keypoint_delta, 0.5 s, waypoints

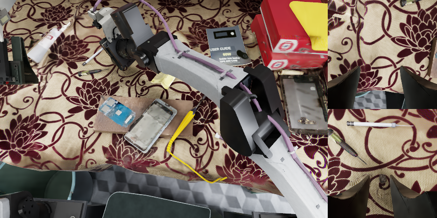R -168 499 424, -68 54 50, 59 0 81, 31. L -367 397 279, 2 83 56, 100 0 -4, 61. Camera 558, -3 90 43, 100 3 0

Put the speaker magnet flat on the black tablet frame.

R501516503504504500498505493 L500500500496500500505500500
